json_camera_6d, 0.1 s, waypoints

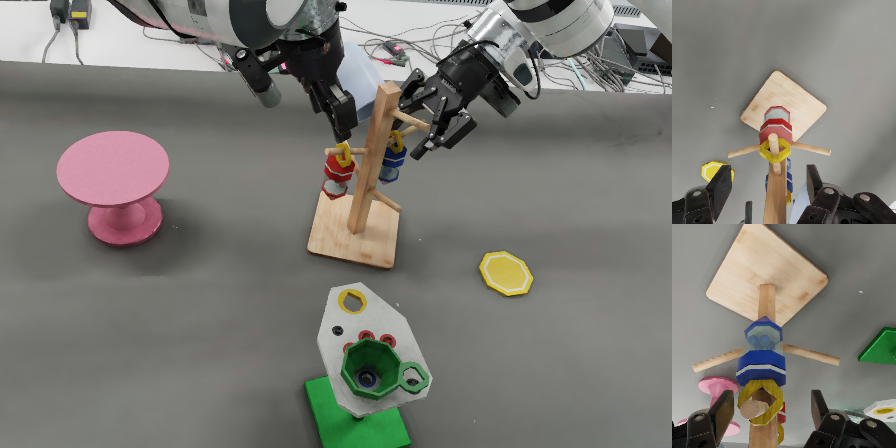R 108 -133 876, -65 71 28, 51 68 -52, 64. L -6 -146 770, 17 50 85, -49 -70 52, 62. Camera 787, 14 -64 -75
{"right": {"position": [0.108, -0.133, 0.876], "rotation": [0.563, 0.194, 0.804, 0.514, 0.679, -0.524], "gripper": 0.064}, "left": {"position": [-0.006, -0.146, 0.770], "rotation": [-0.854, 0.504, -0.128, -0.492, -0.702, 0.515], "gripper": 0.062}}

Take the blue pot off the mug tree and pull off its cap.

{"right": {"position": [0.097, -0.138, 0.881], "rotation": [0.535, 0.202, 0.820, 0.504, 0.703, -0.501], "gripper": 0.064}, "left": {"position": [-0.006, -0.145, 0.769], "rotation": [-0.856, 0.502, -0.125, -0.488, -0.706, 0.513], "gripper": 0.063}}
